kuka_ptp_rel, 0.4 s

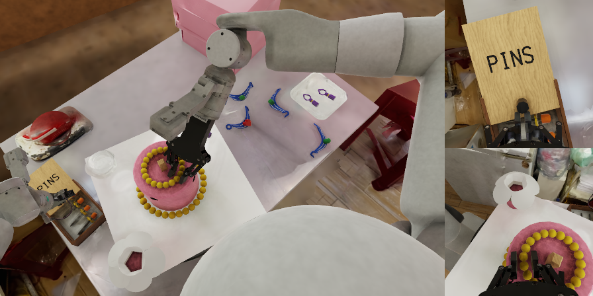R joints 113 36 -116 -94 70 3 65, 329 20 329, -38 65 -66, 86 51 1, 20. L joints -83 52 112 -77 -131 34 35, 515 345 57, 31 4 -95, 14 -99 0, 5. Camera 108 37 897, 37 -19 -91, -47 -89 0

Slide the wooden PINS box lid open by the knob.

R: PTP_REL {A1 1.62, A2 -0.76, A3 -2.21, A4 0.05, A5 1.42, A6 -1.32, A7 -0.42}
R: GRIP(20.0)
L: PTP_REL {A1 0.34, A2 -2.21, A3 -0.40, A4 4.73, A5 0.73, A6 1.95, A7 -2.21}
L: GRIP(4.4)
